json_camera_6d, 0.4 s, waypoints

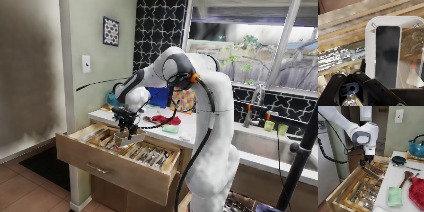R -207 187 975, -24 96 15, -76 -28 58, 76. Camera 490, 11 -95 -28
{"arm": {"position": [-0.207, 0.187, 0.975], "rotation": [-0.600, -0.025, -0.799, -0.762, -0.284, 0.581], "gripper": 0.076}}

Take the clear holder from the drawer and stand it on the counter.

{"arm": {"position": [-0.184, 0.127, 0.980], "rotation": [-0.869, -0.048, -0.492, -0.458, -0.300, 0.837], "gripper": 0.036}}
